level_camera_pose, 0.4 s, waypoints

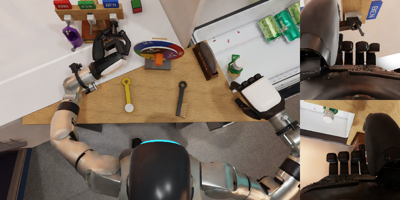R 283 800 165, -57 81 16, -48 -49 73, 36, tips -65 74 187, -70 128 192, -56 85 122, -74 95 116, -93 101 109. L -112 755 365, 23 1 97, -97 3 22, 29, tips -25 -71 195, -26 -122 201, -29 -83 134, -49 -87 131, -70 -93 128. Camera 878, 0 98 18, 100 0 0
R571700291443581516452451573036t500500500i500500500m500500500r500500500l500500500 L472689341523501597403503522029t500500500i500500500m500500500r500500500l500500500

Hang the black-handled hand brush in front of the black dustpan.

L470687332523502597403502523037
